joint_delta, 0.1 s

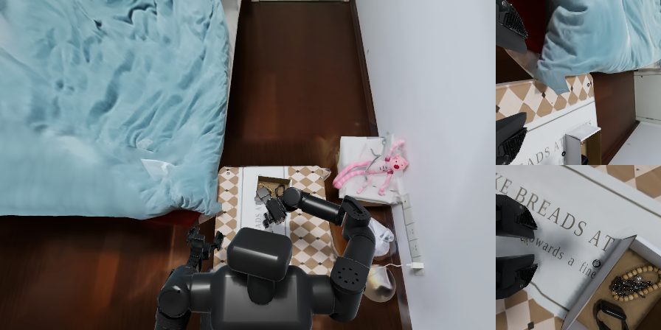R joints -58 -30 86 -92 -126 53 -65, 319 -70 62, 1 1 -100, 50 -86 0, 24. L joints 58 13 4 -143 9 25 -1, 265 225 147, 81 -12 -58, -15 -99 0, 82. Camera 5 27 1445, 41 2 -91, 2 -100 -1

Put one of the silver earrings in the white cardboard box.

R522492496485507494490501 L500500500500500500500501
